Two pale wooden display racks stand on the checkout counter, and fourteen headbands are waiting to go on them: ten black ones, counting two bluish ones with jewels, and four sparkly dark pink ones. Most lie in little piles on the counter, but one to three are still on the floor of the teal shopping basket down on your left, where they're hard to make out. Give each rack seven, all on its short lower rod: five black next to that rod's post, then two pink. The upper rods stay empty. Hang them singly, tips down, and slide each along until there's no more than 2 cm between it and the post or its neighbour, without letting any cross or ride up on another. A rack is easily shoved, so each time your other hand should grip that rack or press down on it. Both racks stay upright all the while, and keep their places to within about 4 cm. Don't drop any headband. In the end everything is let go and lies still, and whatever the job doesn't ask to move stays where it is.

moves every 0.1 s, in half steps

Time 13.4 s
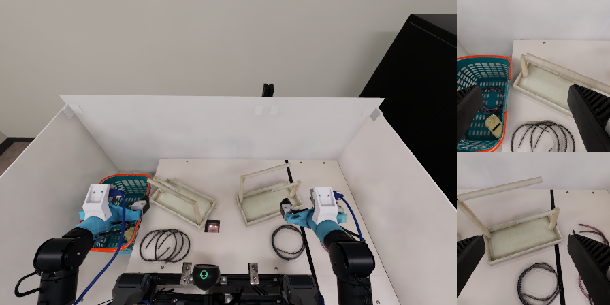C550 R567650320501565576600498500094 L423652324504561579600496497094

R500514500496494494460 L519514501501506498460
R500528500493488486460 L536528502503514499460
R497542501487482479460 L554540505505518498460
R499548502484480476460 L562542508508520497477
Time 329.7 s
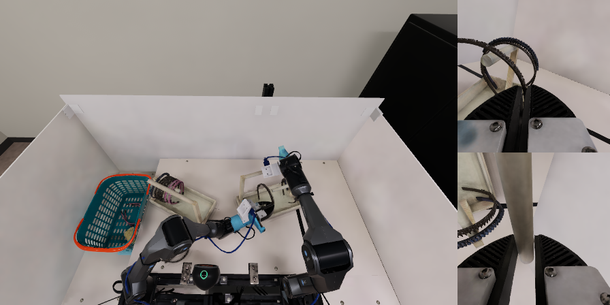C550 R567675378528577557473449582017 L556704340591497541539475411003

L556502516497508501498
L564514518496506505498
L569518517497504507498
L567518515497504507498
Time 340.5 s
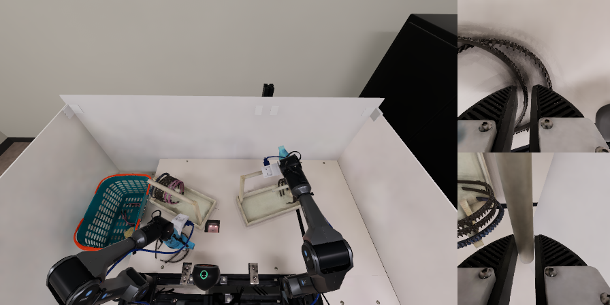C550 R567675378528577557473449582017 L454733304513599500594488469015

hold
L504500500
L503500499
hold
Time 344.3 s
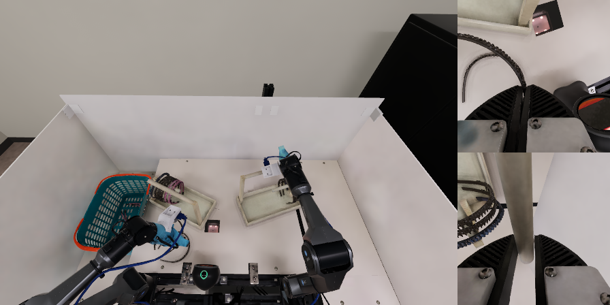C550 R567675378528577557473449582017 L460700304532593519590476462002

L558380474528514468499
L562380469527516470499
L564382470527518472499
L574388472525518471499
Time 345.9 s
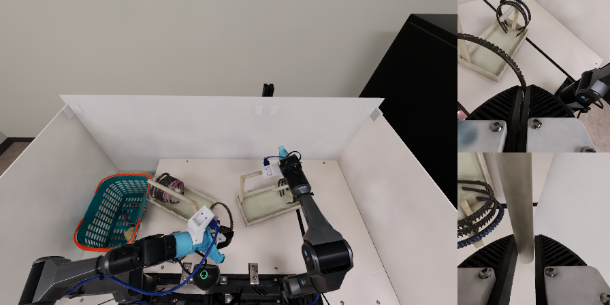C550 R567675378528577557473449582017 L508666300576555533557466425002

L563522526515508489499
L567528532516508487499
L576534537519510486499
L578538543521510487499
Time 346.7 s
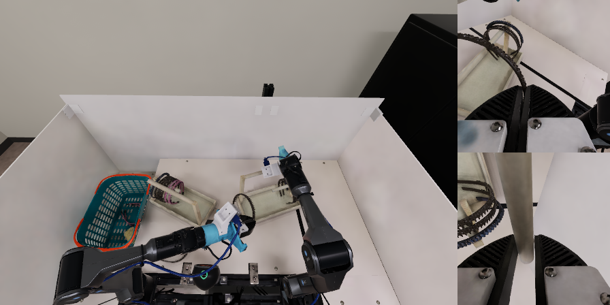C550 R567675378528577557473449582017 L528677313585539536548472417002

L562534538519510486499
L560540538519510486499
L562544538518510483499
L558542539518510483499
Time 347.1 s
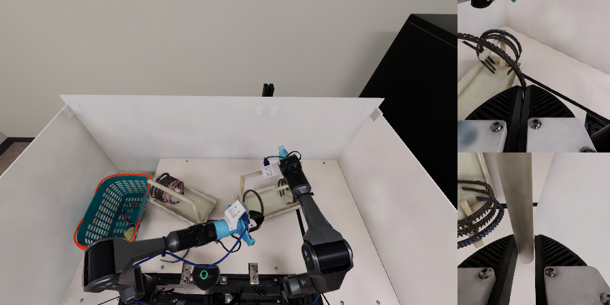C550 R567675378528577557473449582017 L538685320589531535543477413002

L554542542518508482499
L551540545519506480499
L554538548522506477499
L551538551523504475499
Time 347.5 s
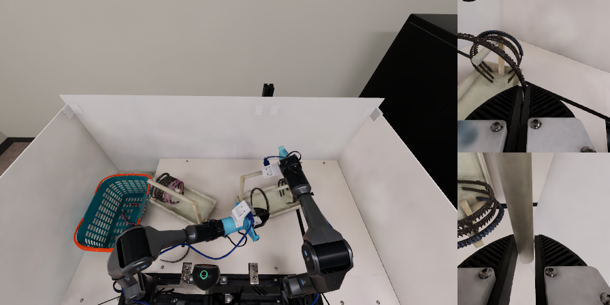C550 R567675378528577557473449582017 L546695327592521534537482409002

L542538550521504474499
L536532545520502478499
L527522535516500481499
L522514526514500482499
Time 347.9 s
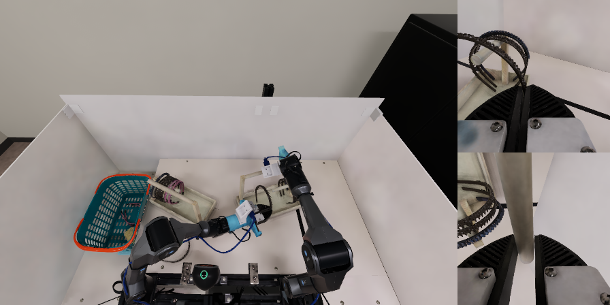C550 R567675378528577557473449582017 L552703334594510534535487407002

L517510522513500484499
L513508521511500485499
L510508517510500487499
L507504516507498488499
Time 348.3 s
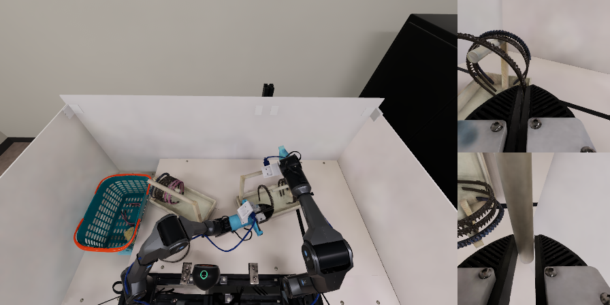C550 R567675378528577557473449582017 L554707337594504533533489406002

L507504514508498490499
L506502511508500490499
L505502513506498490499
L506502511506498490499
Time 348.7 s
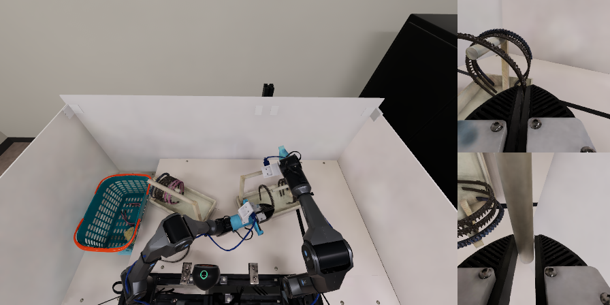C550 R567675378528577557473449582017 L556709338594501533533490406002

L503498510506498491499
L499494508503498493499
L497492507503498493499
L498490506503498493499
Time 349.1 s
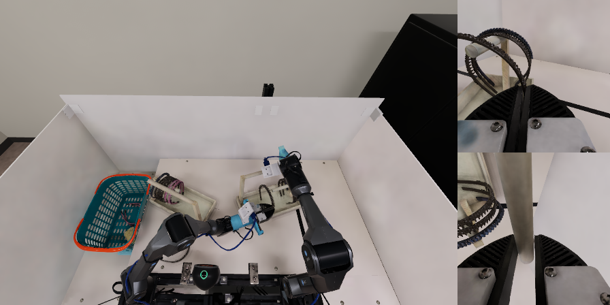C550 R567675378528577557473449582017 L556710338594500533533491406002

L498490506502498494499
L498492504502498494499
L498494504
L498496504
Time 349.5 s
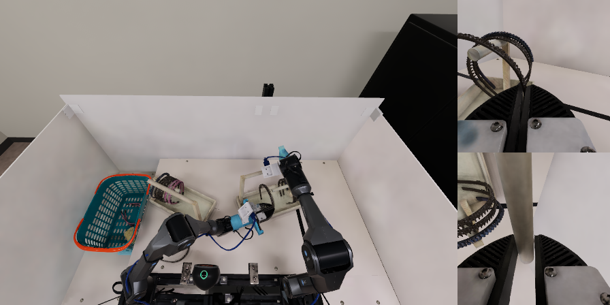C550 R567675378528577557473449582017 L556709339594498533533491406002

hold
hold
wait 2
L520498508501502498499
L541496515500504496499
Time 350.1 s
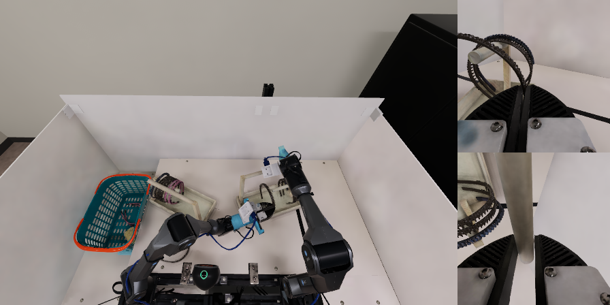C550 R567675378528577557473449582017 L558708340594495534533491406002

L556502521
L562512519
L560518516
L559516509498504506499
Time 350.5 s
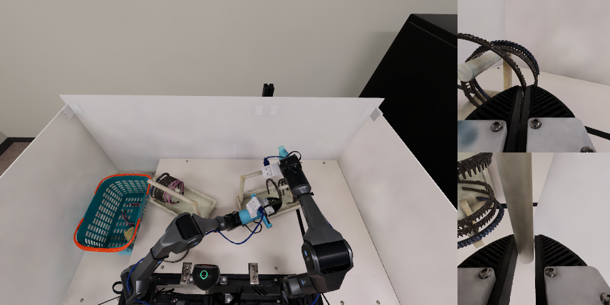C550 R567675378528577557473449582017 L567708346594493534534491406002

L544514498498504506499
L540512497498504506499
L538510498498504506499
L529510497498504506499
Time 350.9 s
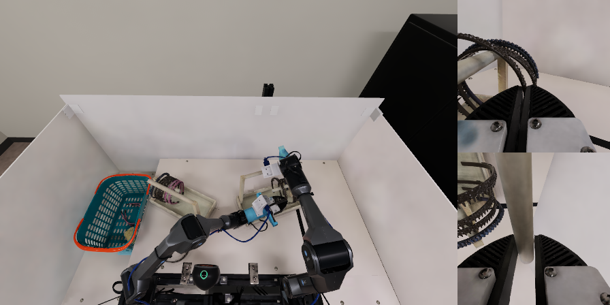C550 R567675378528577557473449582017 L573708348594493534533491406002

L526514495498504506499
L524516495
L522516494
L523516492
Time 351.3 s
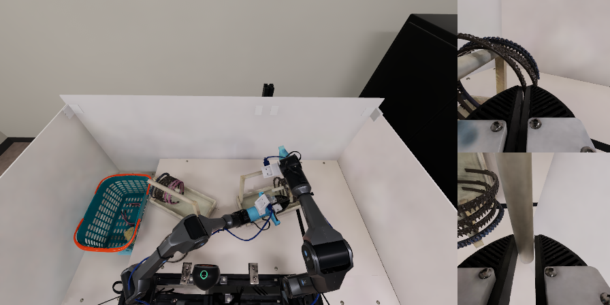C550 R567675378528577557473449582017 L575709349594493534533491406002

L523516492
L519514490
L516512492
L518510492
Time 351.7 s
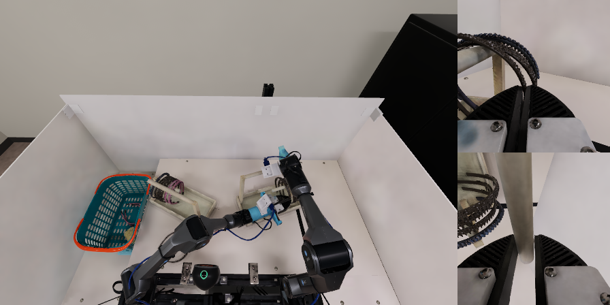C550 R567675378528577557473449582017 L578710349594493534533491406002

L515508491
L511508489
L509508489498502504514
L507508488498502504514
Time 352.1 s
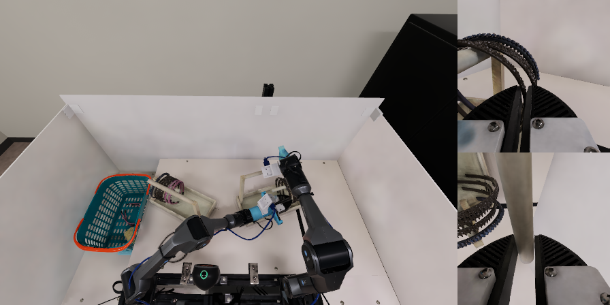C550 R567675378528577557473449582017 L578710350594493533533491406009

L507510488498502504510
L506510490
L505508493
L502508496
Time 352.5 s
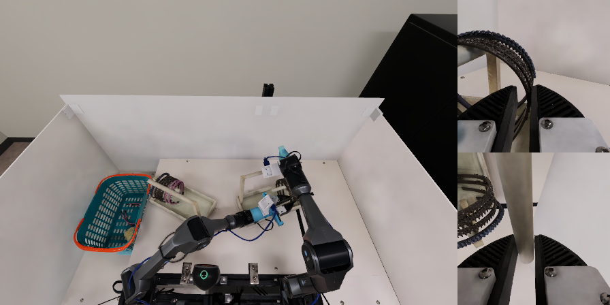C550 R567675378528577557473449582017 L579711348594494533532491406015

L501504498
hold
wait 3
L481502492
L464504487
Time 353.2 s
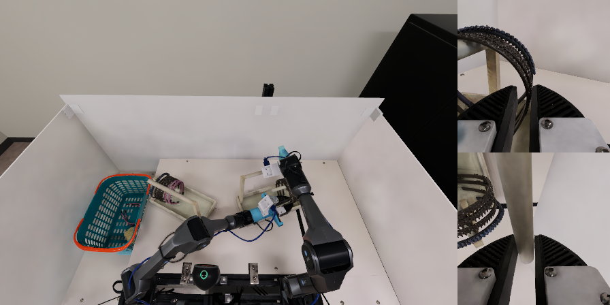C550 R567675378528577557473449582017 L578713347594497533532490406015

L448502483
L441486485
L433470479502498501500
L424460473500498504500
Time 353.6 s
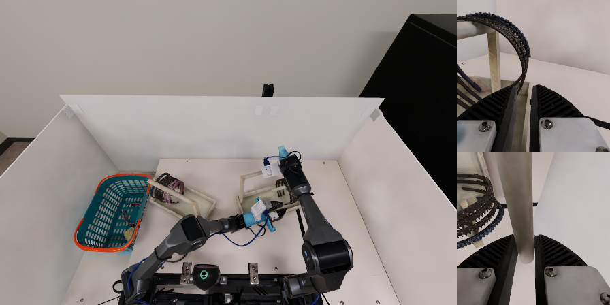C550 R567675378528577557473449582017 L569715342595501532531489406015

L441462480500498504500
L441456480497496507500
L434456475494494515500
L424458469492494520500
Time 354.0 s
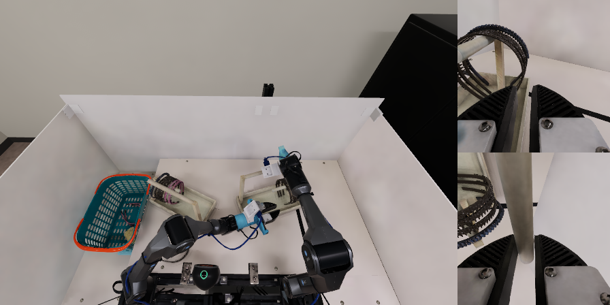C550 R567675378528577557473449582017 L559708337594508533533489406015

L443470481493494517500
L444476477493494517500
L437478470489494521500
L426474463488494525500
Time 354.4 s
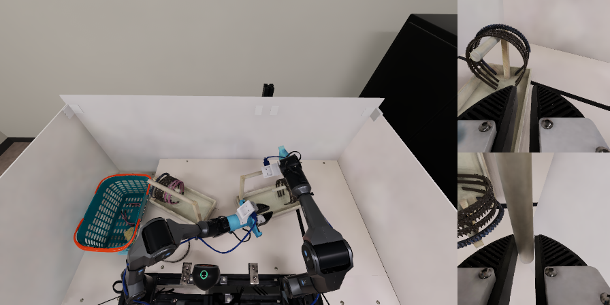C550 R567675378528577557473449582017 L549703333592520535537489408015

L444478473491494518500
L443480470492494519500
L435482465492494520500
L422482459488494523500
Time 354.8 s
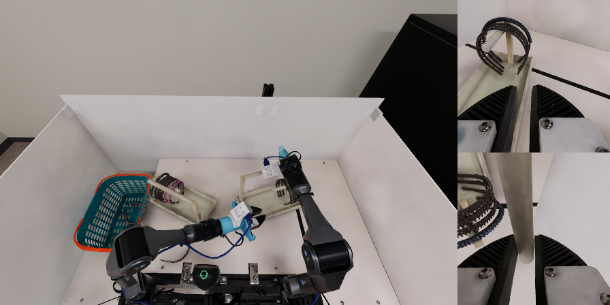C550 R567675378528577557473449582017 L539699327588532536541490409015

L442484474491494516500
L442486474491492516500
L433488468492494520500
L424486463491492522500
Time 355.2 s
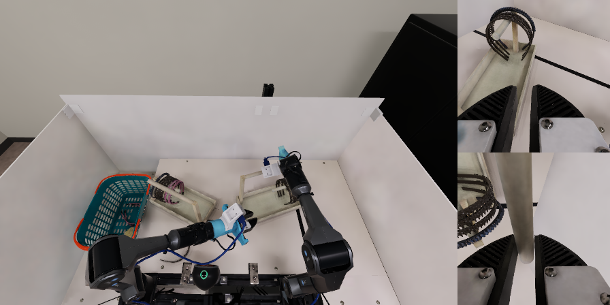C550 R567675378528577557473449582017 L529695323583542538546490412015

L420486463491492522500
L420490459491494522500
L420492459491494522500
L417496460489496521500
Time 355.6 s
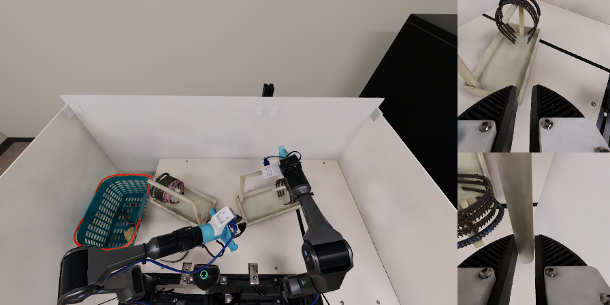C550 R567675378528577557473449582017 L517691316576553539550492414015

L414498461488496523500
L414500461488496523500
L411504470488496523500
L409504480490494524500
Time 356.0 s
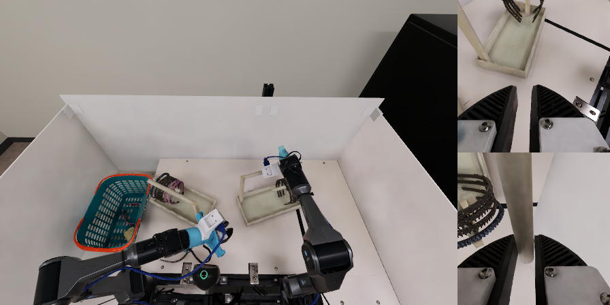C550 R567675378528577557473449582017 L504689311568564537553493415015

L411504485491494522500
L410508493491492522500
L408508499491494522500
L407508501493494523500
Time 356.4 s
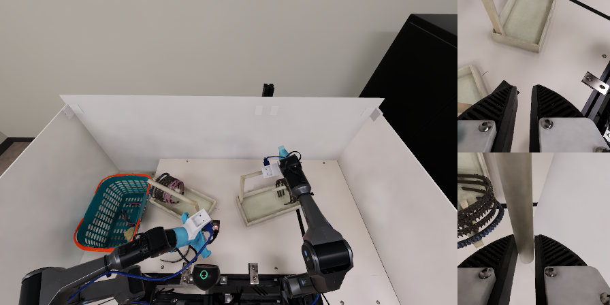C550 R567675378528577557473449582017 L489691310557574536557496418015

L432504498495496517500
L432508496493498517500
L428514497493498517500
L418518495492500520500
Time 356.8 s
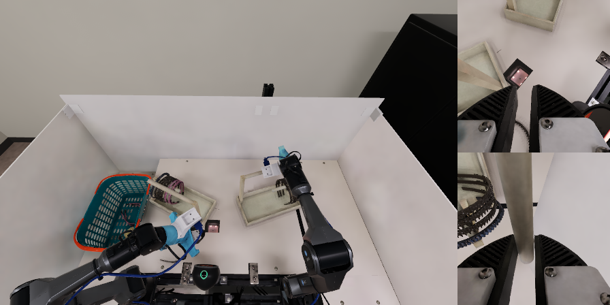C550 R567675378528577557473449582017 L477692310548580535559499420015

L436518493494500515500
L437530485491500518500
L435542480490500520500
L426552474486500523500
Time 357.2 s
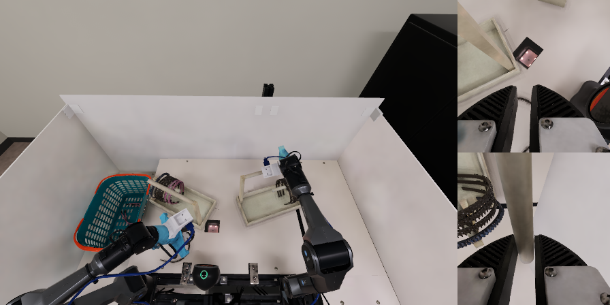C550 R567675378528577557473449582017 L466696309540586532560502420015

L446542478489500515500
L457550472487502516500
L462560467484502517500
L458572461481502520500
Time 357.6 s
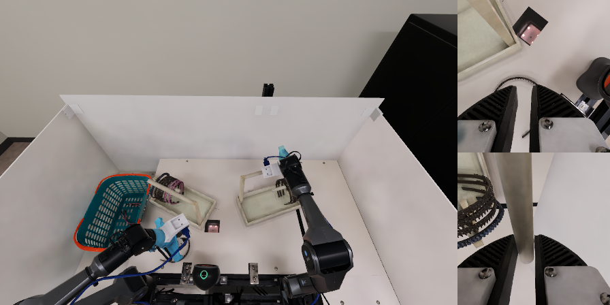C550 R567675378528577557473449582017 L459704305531591526560502420015

L465560469485502515500
L474564468485502515500
L483568467484502517500
L488568467484500517500
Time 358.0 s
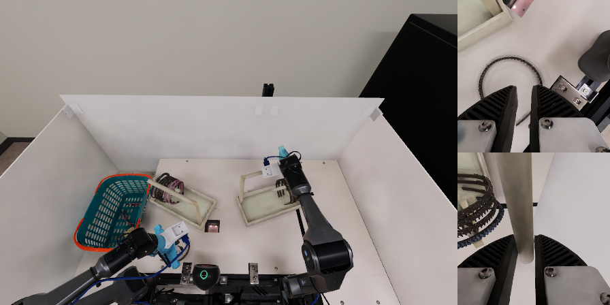C550 R567675378528577557473449582017 L455713299524596518558500419015

L494560474488500514500
L497550481491500511500
L500542485494500510500
L501536487494500509500
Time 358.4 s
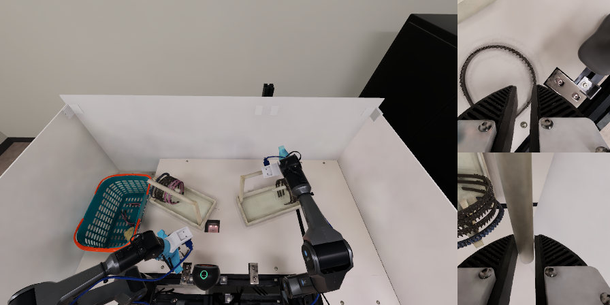C550 R567675378528577557473449582017 L454720295518598512558500419015

L500532489495498507500
L499528491495500507500
L499526493496500505500
L497526492496500505500
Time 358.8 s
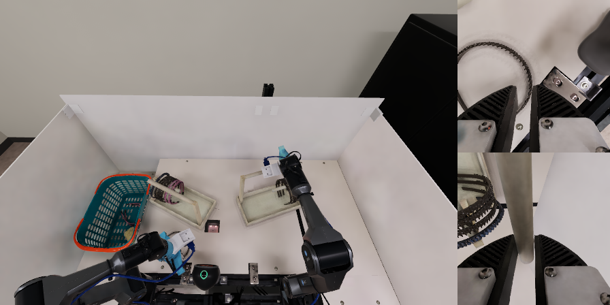C550 R567675378528577557473449582017 L455723294515598510559499419015

L497526492496500505500
L497524490496500505500
L499516493
L497512497
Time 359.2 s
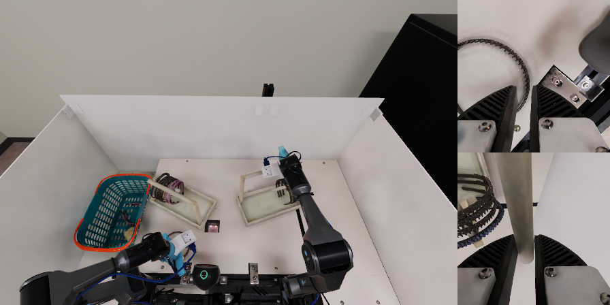C550 R567675378528577557473449582017 L455726293513599508559499419015

L496510498
L496510498
L496510498
L496508498
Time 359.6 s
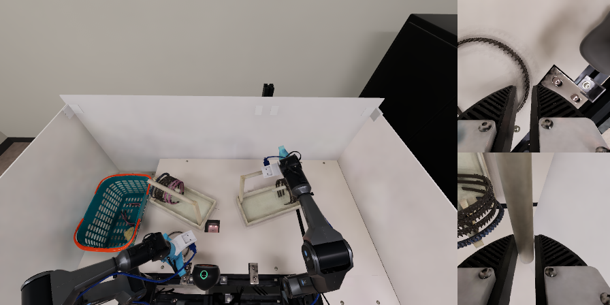C550 R567675378528577557473449582017 L455726293512599508559499419015

L496504498
hold
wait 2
L499510497499506502500
L496520494497512501500
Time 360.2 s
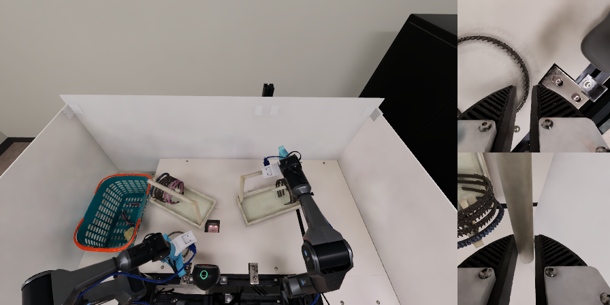C550 R567675378528577557473449582017 L454728293512599507557499418015

L496528494497514501500
L498532495497512501500
L502528496498506499500
L503526499
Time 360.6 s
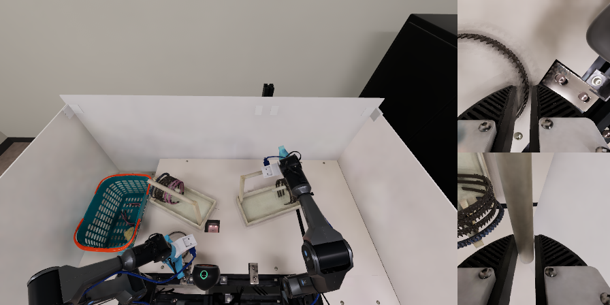C550 R567675378528577557473449582017 L453733292511599505552499415015

L503520499
L503516499
L503510497
L503504497
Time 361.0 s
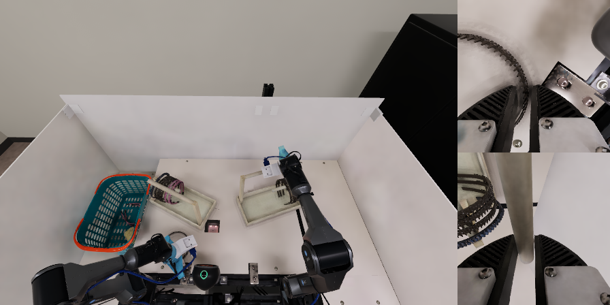C550 R567675378528577557473449582017 L453735292511599506552499414015

hold
hold
hold
hold
L503500499498500499485
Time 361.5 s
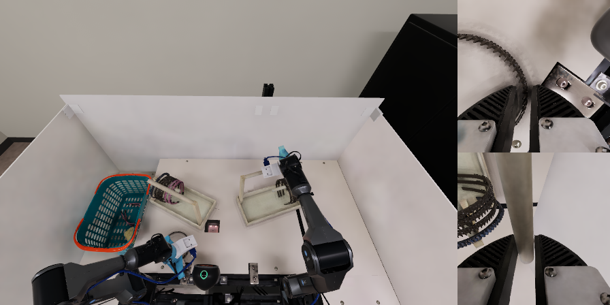C550 R567675378528577557473449582017 L453735292511599505552499415010

L501500498498500499485
hold
hold
hold
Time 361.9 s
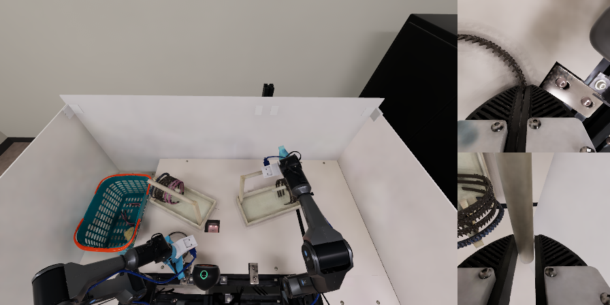C550 R567675378528577557473449582017 L453735292512599505552498414002

hold
L500492500
L500486500
L500478500
L501470503
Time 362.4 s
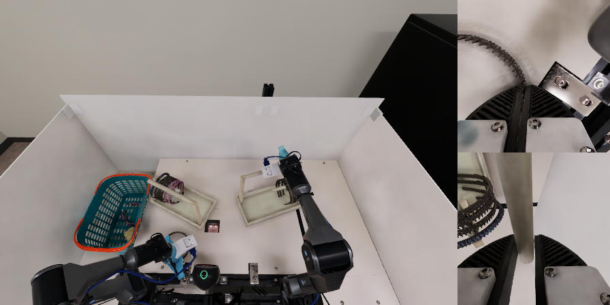C550 R567675378528577557473449582017 L453734292512599504552498414002

L501462503
L501458503
L501450503
L499446502
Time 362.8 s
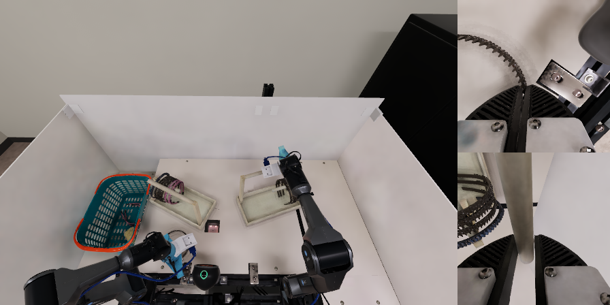C550 R567675378528577557473449582017 L454728292512599504551497414002

L499460502
L497476503
L497488503
L500488504
